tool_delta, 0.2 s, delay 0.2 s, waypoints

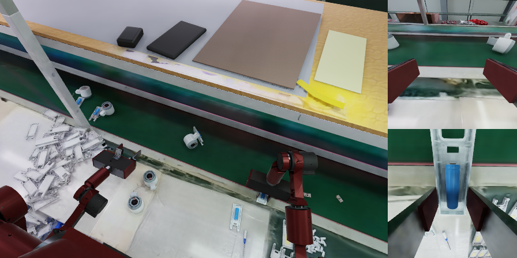R 285 897 335, 3 100 -2, 92 -3 -40, 37. L -296 873 545, 36 37 85, 92 -2 -38, 92. Camera 952, 0 79 61, 100 0 0

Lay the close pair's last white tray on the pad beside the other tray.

R360347497504501480489 L501501500500500500500
